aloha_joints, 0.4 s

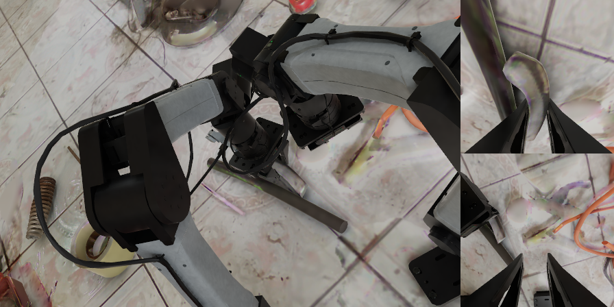R joints 24 70 53 -59 7 25, 230 -86 123, 28 -2 -96, -4 -100 1, 37. L joints -23 109 68 -48 0 -54, 308 37 16, 1 -1 -100, 52 -85 1, 30. Camera -215 -79 702, 66 20 -73, -30 -82 -49
[-0.393, 1.905, 1.191, -0.846, 0.007, -0.939, 0.30, 0.418, 1.224, 0.929, -1.025, 0.127, 0.444, 0.37]

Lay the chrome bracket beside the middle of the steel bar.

[-0.391, 1.903, 1.184, -0.858, 0.006, -0.931, 0.13, 0.418, 1.224, 0.929, -1.025, 0.127, 0.444, 0.37]
